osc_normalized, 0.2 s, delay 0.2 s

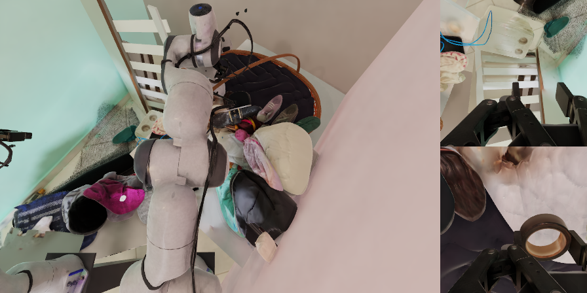R 799 -351 274, 17 -11 -98, 50 87 -1, 54. L 422 266 406, 47 -7 -88, 16 99 0, 45. Camera 96 -374 975, 44 0 -90, -1 -100 0

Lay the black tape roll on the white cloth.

[0.000, -0.002, 0.003, -0.002, -0.005, -0.004, 0.70, 0.000, 0.000, 0.000, 0.000, 0.000, 0.000, 0.00]
